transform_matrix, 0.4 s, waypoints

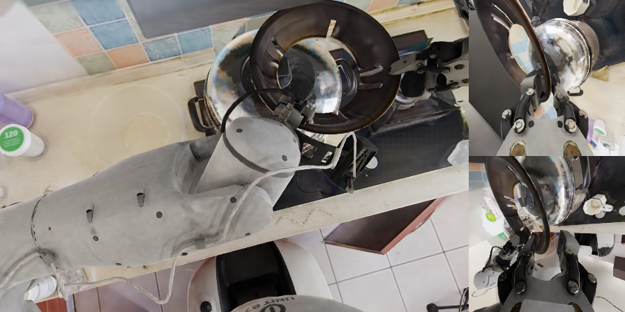R 421 -306 405, 32 59 -75, -36 -65 -67, 41. L 401 -114 390, 44 -48 -76, -54 54 -65, 11. Camera 248 24 863, 23 -6 -97, -24 -97 0
right matrix: 0.876 -0.363 0.318 0.421 -0.482 -0.651 0.586 -0.306 -0.006 -0.666 -0.746 0.405; gripper: 0.041
left matrix: -0.721 -0.536 0.439 0.401 -0.692 0.537 -0.482 -0.114 0.022 -0.652 -0.758 0.390; gripper: 0.011

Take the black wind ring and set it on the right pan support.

right matrix: 0.879 -0.361 0.313 0.426 -0.478 -0.654 0.586 -0.296 -0.007 -0.664 -0.747 0.392; gripper: 0.040
left matrix: -0.721 -0.536 0.439 0.402 -0.692 0.537 -0.482 -0.114 0.023 -0.651 -0.758 0.390; gripper: 0.000
